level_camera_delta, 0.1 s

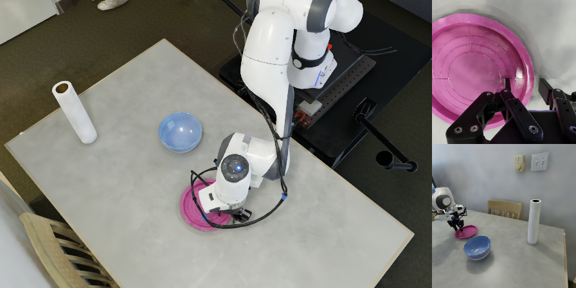R 36 1171 442, -2 100 2, 88 2 -48, 45. Camera 1189, 0 86 52, 100 0 0

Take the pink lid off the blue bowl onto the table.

R501472501500500500499
